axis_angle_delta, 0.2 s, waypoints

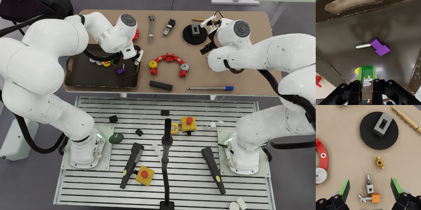R 468 -225 107, 45 17 -88, 60 -79 16, 88. L 392 277 56, 5 34 -94, -99 12 -1, 22. Camera -313 9 1073, 41 2 -91, 4 -100 -1

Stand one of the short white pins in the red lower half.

left position: -3.2 4.9 0.5; rotation: -0.04 0.00 1.00 28.5; gripper: 0.0
